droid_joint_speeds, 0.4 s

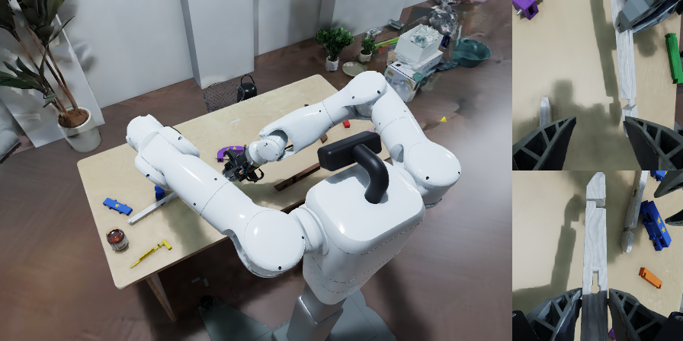R joints 4 -75 -33 -91 31 21 11, 464 116 96, 36 51 -78, 68 43 60, 22. L joints 162 63 -108 -56 -84 2 -67, 482 243 119, -14 -38 -92, -94 -22 24, 44. Camera -277 364 1099, 56 -27 -78, -43 -90 0

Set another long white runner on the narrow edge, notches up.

[0.41, 0.25, -0.39, -0.81, -0.69, 0.53, -0.33, 1.00, -0.04, -0.05, -0.29, -0.27, -0.36, 0.04, -0.14, 0.45]
